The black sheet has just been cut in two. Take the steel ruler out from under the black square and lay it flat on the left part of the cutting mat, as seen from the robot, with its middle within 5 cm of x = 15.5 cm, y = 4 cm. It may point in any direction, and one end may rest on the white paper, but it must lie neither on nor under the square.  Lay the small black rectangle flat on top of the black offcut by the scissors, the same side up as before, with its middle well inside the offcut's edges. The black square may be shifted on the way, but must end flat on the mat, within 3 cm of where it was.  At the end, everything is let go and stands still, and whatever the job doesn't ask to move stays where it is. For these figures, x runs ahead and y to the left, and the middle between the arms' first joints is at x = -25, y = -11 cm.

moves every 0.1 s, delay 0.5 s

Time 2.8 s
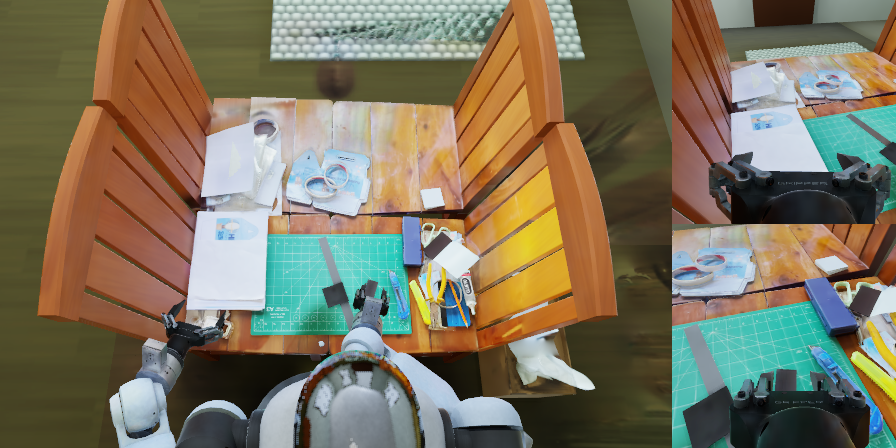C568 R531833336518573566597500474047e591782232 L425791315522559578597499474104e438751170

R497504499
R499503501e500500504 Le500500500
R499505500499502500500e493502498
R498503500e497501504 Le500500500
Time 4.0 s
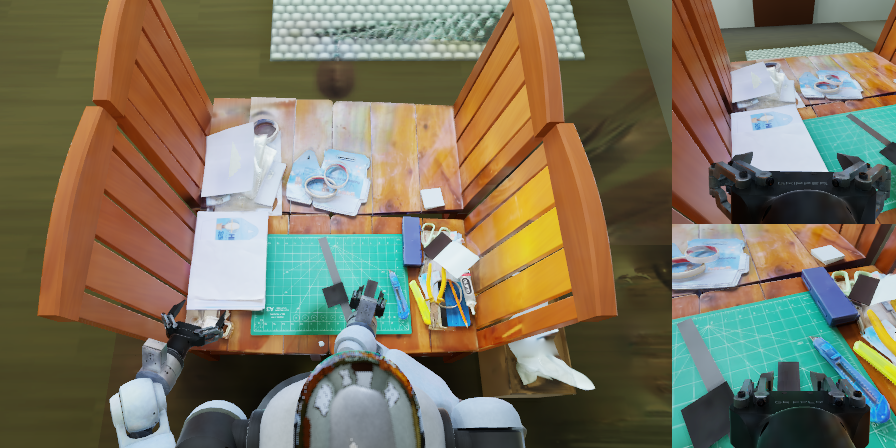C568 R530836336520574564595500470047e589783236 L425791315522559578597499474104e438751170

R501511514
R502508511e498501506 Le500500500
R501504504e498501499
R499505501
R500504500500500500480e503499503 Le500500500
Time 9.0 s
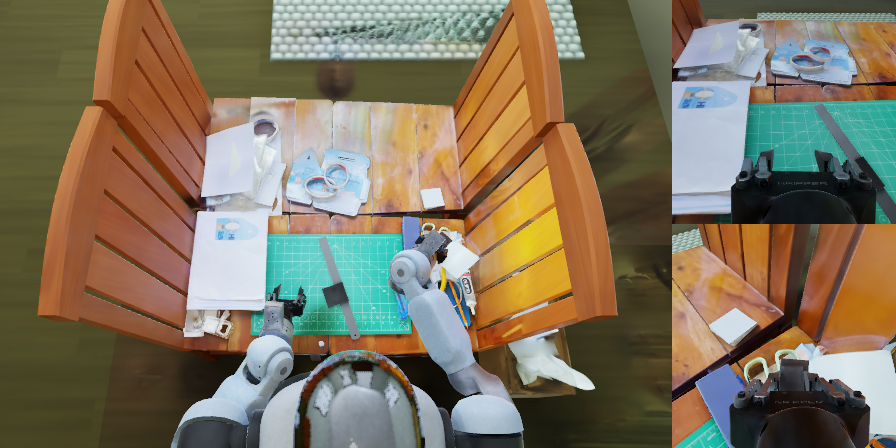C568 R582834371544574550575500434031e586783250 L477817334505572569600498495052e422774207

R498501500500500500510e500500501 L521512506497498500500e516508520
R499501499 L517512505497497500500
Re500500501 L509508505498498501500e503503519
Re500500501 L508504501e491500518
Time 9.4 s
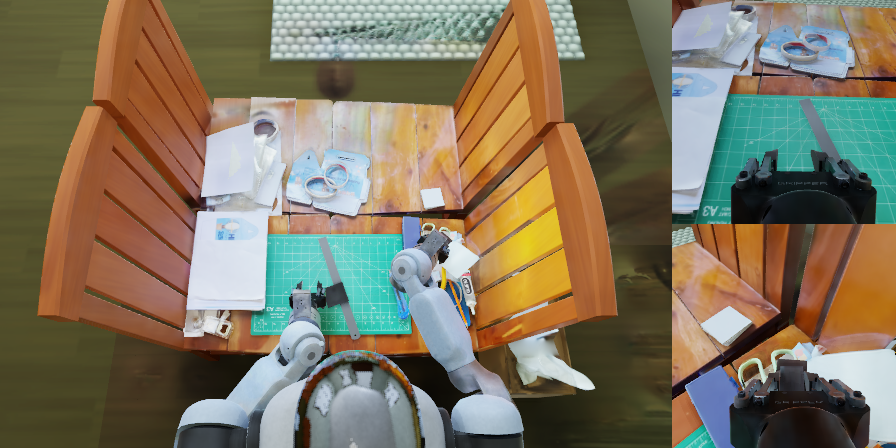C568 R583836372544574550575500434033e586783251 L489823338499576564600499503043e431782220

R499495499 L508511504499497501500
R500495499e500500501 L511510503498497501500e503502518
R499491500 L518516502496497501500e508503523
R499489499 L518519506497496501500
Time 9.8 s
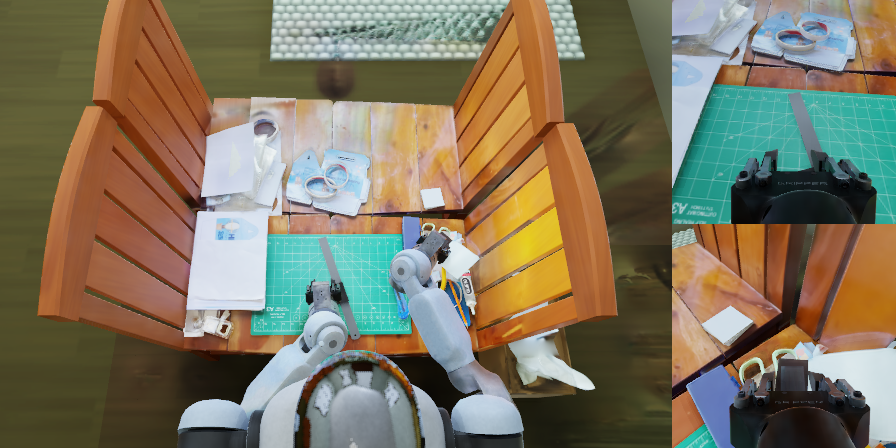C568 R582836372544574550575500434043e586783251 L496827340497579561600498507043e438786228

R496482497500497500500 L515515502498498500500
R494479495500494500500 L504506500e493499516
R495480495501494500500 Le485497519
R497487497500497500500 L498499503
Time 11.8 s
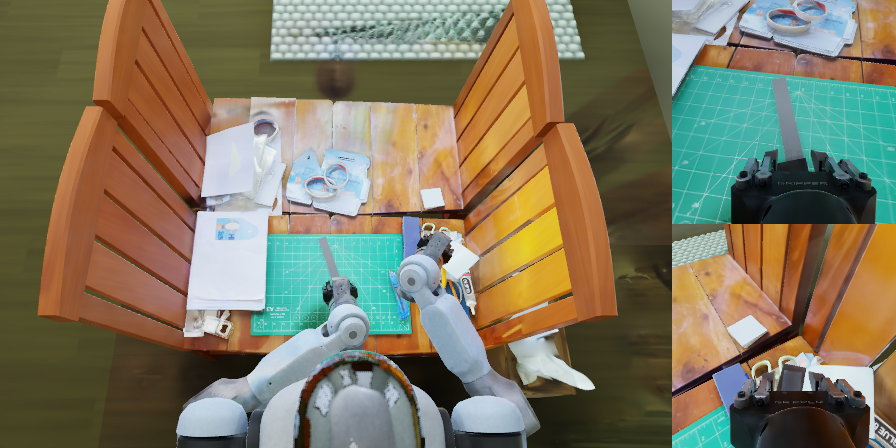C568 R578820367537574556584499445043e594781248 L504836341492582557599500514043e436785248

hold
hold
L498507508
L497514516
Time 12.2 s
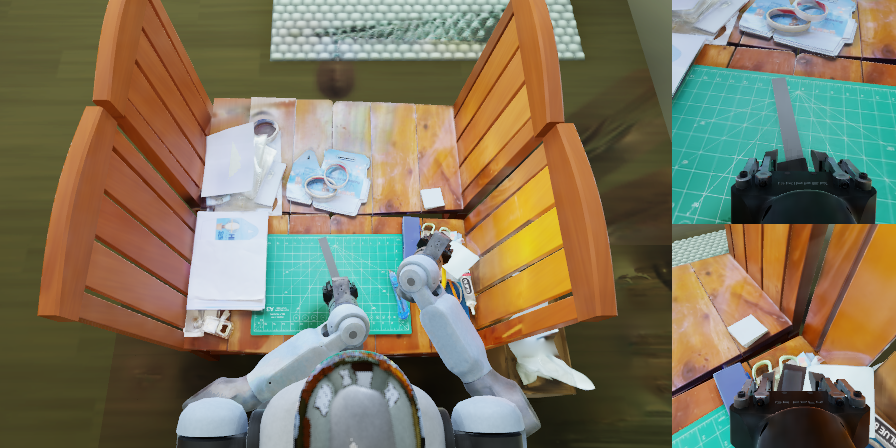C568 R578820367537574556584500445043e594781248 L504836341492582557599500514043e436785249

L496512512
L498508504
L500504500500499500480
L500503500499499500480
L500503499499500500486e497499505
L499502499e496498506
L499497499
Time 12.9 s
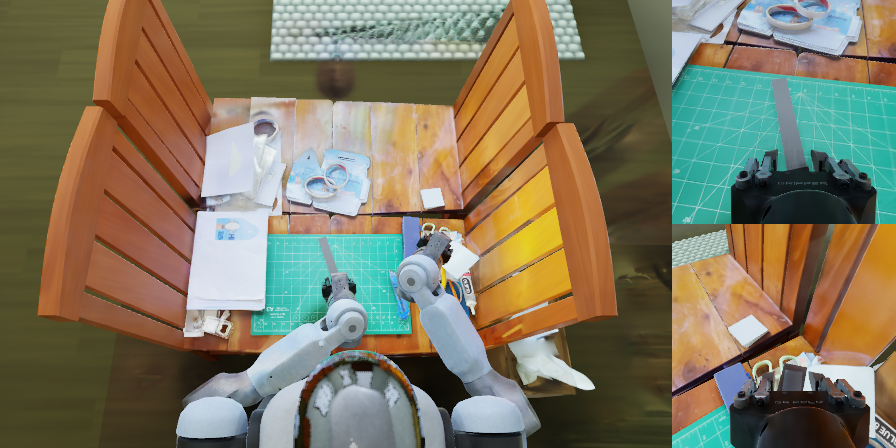C568 R578820367537574556584500445043e594781248 L503840345492582557599500514043e436785251

L499491498
L502484500500500500506
L505479502
L512482505
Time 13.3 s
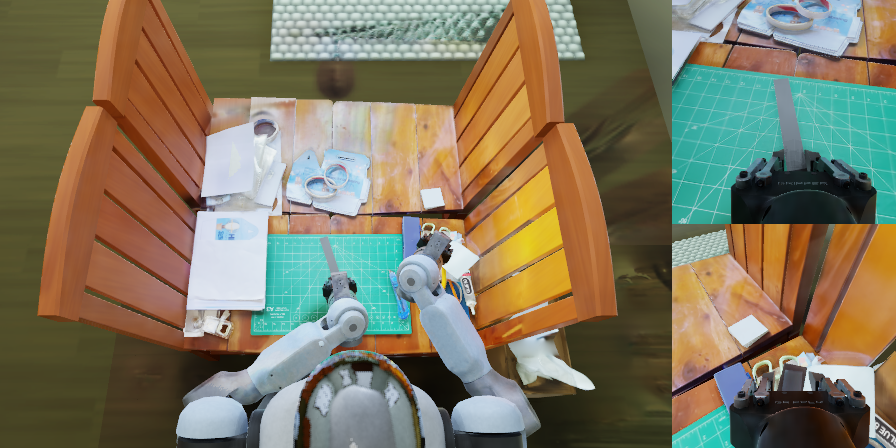C568 R578820367537574556584500445043e594781248 L504840346492582557599499514026e436785252

L515488506
L515492506
L509496504e502498513
L508497503e500497513
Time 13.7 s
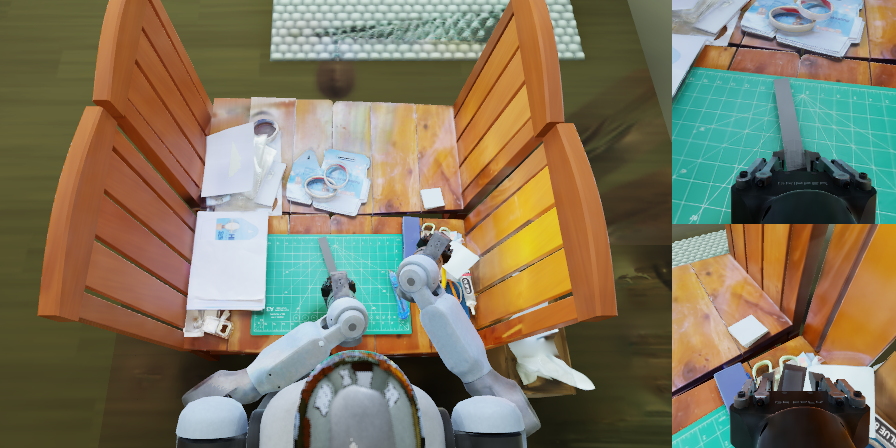C568 R578820367537574556584500445043e594781248 L503836345491583556599501515026e436785253

L507497504
L508498503
L509498503
L507498503
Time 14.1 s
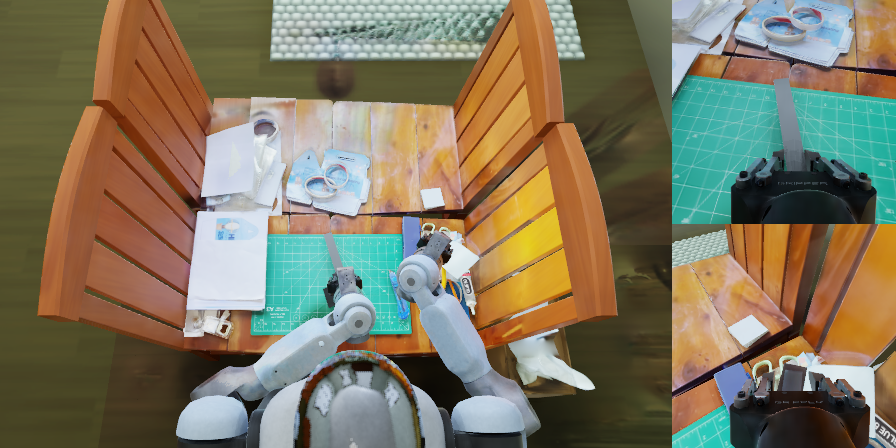C568 R578820367537574556584500445043e594781248 L508833346492583556599500515026e440785255

L507497503
L506497502e499497511
L504498501e497497510
L501498502
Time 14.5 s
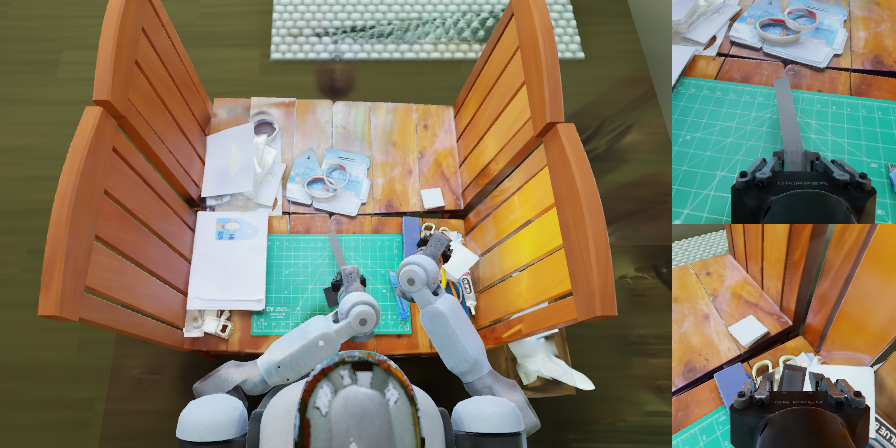C568 R578820367537574556584500445043e594781248 L510833347491582556599500514026e441785258

hold
L501498501
L501498501
hold
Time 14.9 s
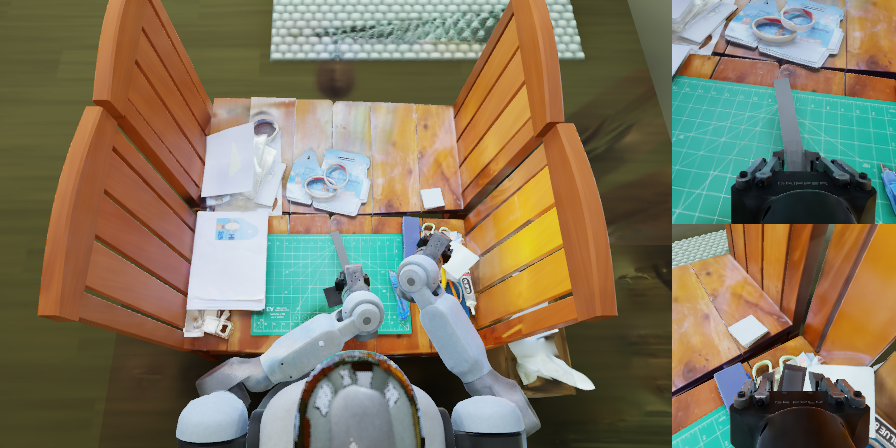C568 R578820367537574556584500445043e594781248 L512832348492583556599500515026e442784260

hold
hold
L485500501500502500500
L470501501500504500500
L473500501
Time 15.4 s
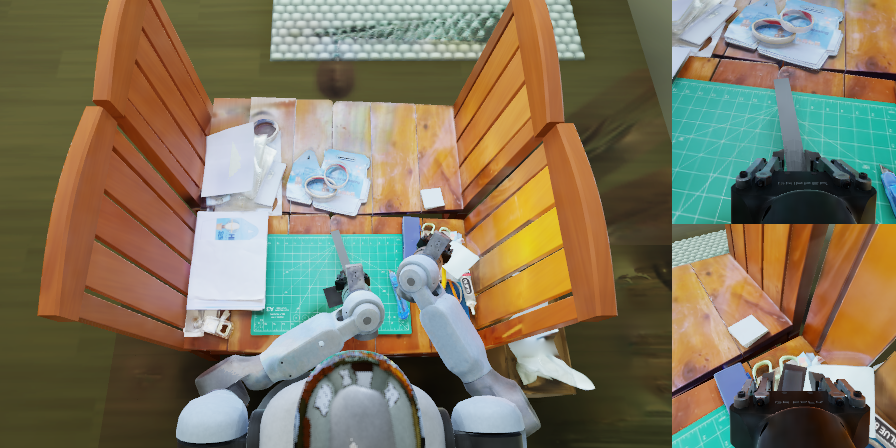C568 R578820367537574556584500445043e594781248 L512832348492582556599500514026e439784261

L476499500500502499500
L472500500500504499500
L463501502500504501500
L466500500500504500500
L465499500500504500500
L465500500500504500500
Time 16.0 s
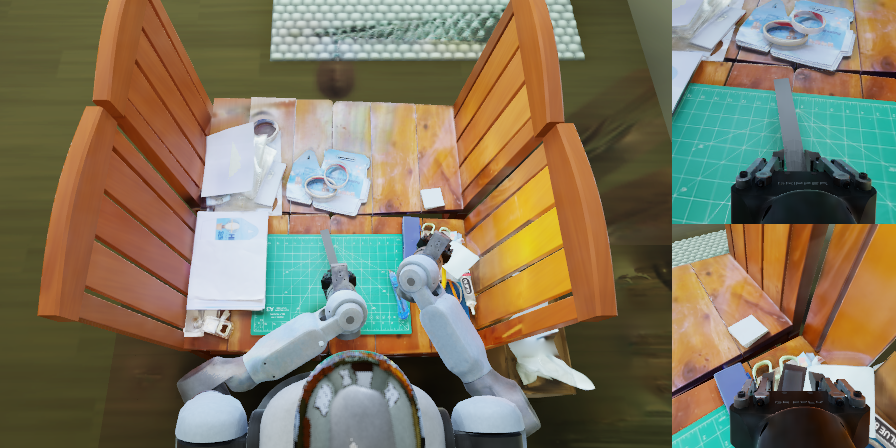C568 R578820367537574556584500445043e594781248 L503832348495583556600499510026e429781259

L466501501501504500500
L465502501500504500500
L467502500500503500500e466473498
L475509501e475479500
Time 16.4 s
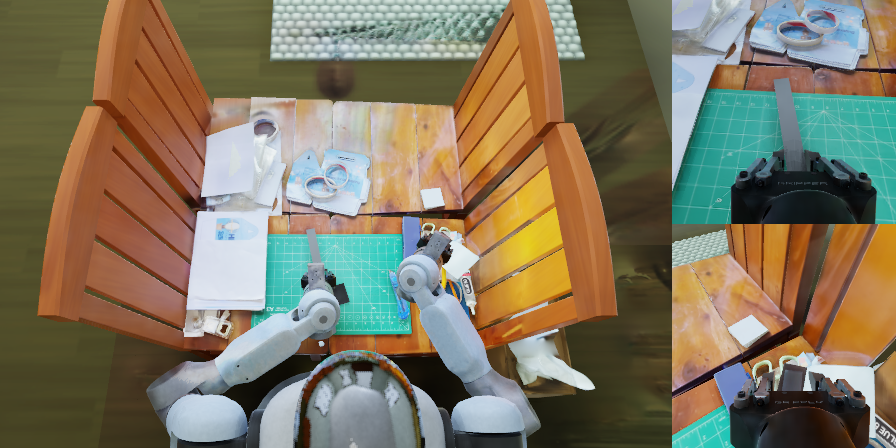C568 R578820367537574556584500445043e594781248 L489833349497583556600500505026e416776256

L483517501500502500500
L491516499
L493510499
L500505499500500500514
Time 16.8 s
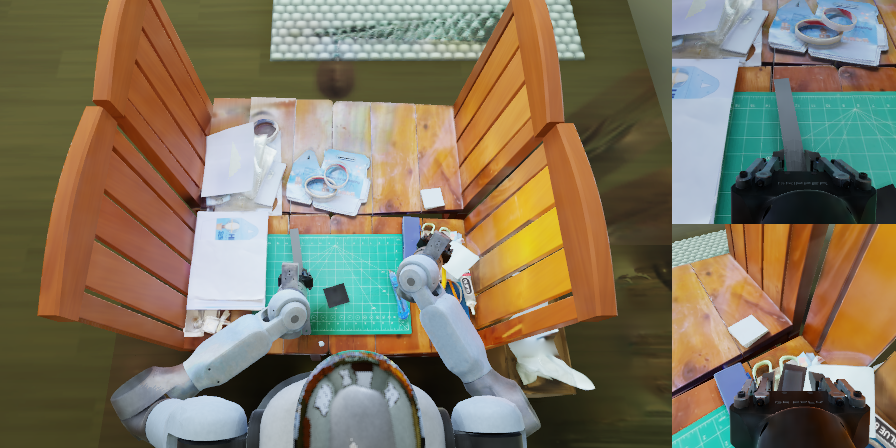C568 R578820367537574556584500445043e594781248 L475834349501582557600500499026e403768253

L500504499500500500513
L501495498500500500509e496495505
L501487496e493492506
L501475494
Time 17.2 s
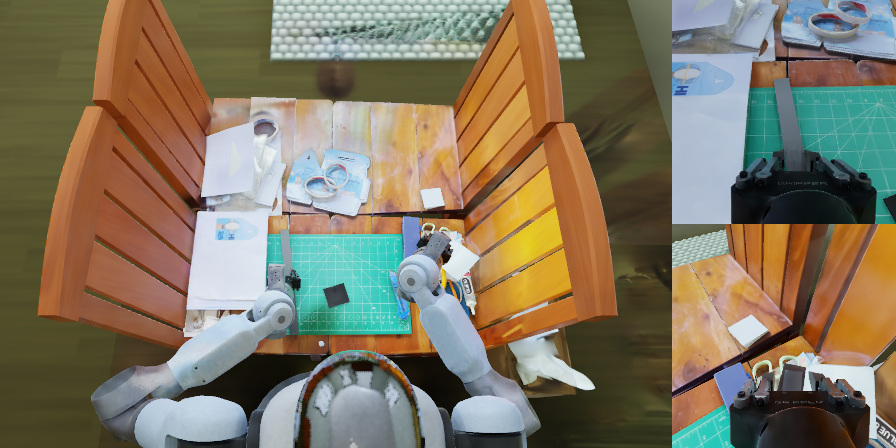C568 R578820367537574556584500445043e594781248 L469838350502582557600500497026e396763253

L502469490
L502467488
L502469486
L502482491
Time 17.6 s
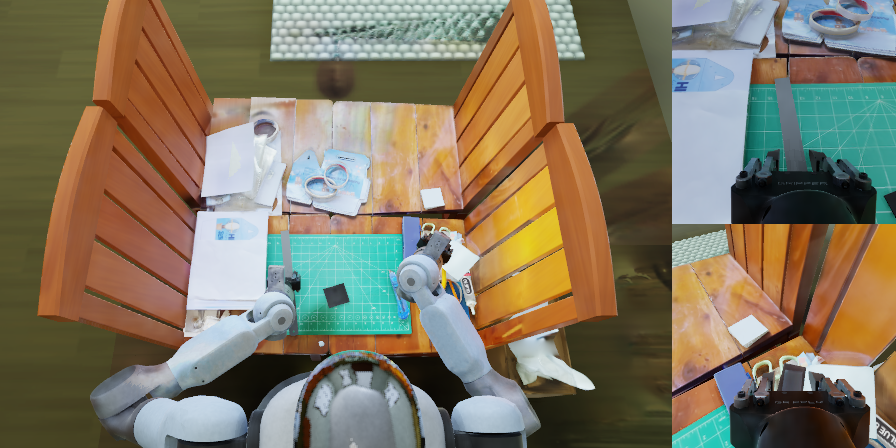C568 R578820367537574556584500445043e594781248 L469837349501582557600500498038e395762253

L503494497
hold
hold
hold
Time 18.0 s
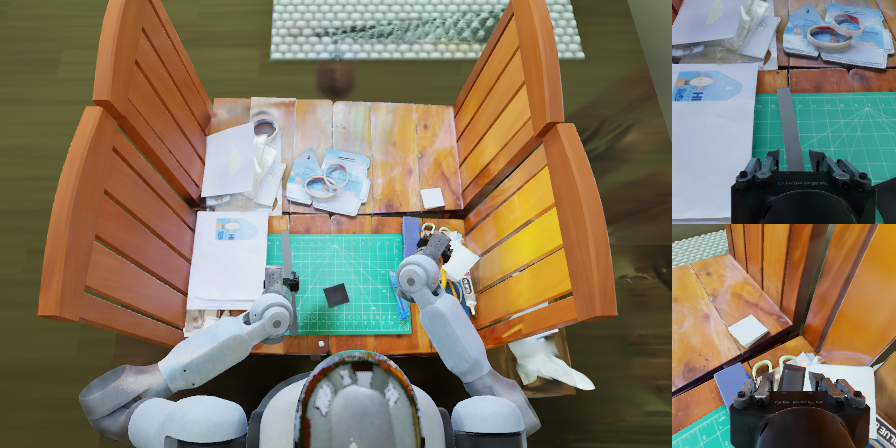C568 R578820367537574556584500445043e594781248 L468825344501582557600500498038e392758253

hold
hold
hold
hold
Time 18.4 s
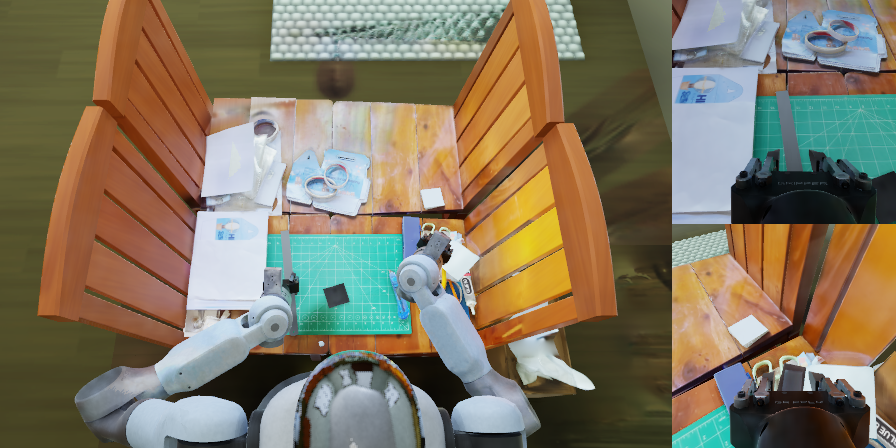C568 R578820367537574556584500445043e594781248 L469823344502582557600500497038e391758252

hold
hold
hold
hold
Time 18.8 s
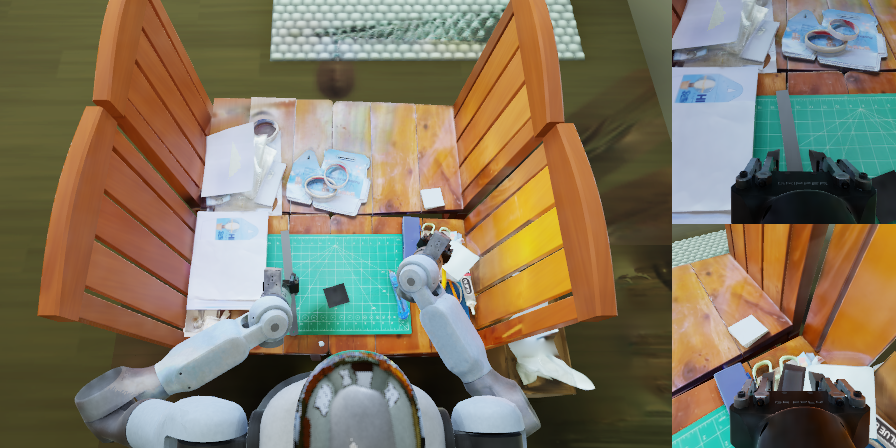C568 R578820367537574556584500445043e594781248 L469824343502582557600500497038e391758252

hold
hold
hold
hold
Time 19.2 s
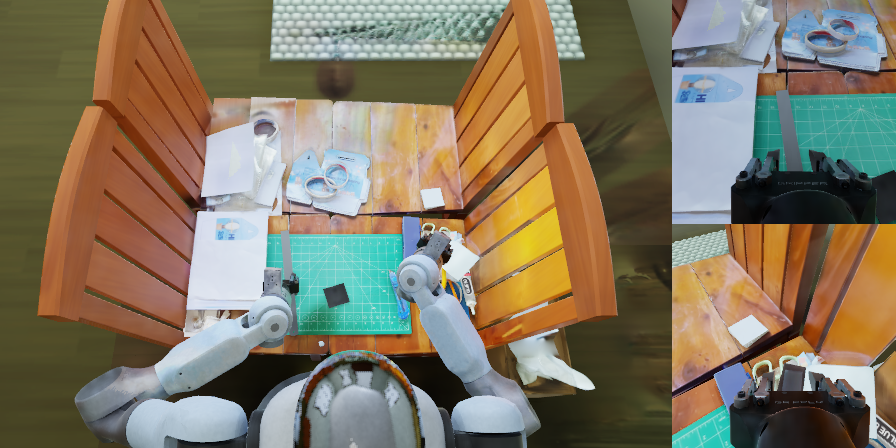C568 R578820367537574556584500445043e594781248 L469824343502582557600500497038e391758252

done
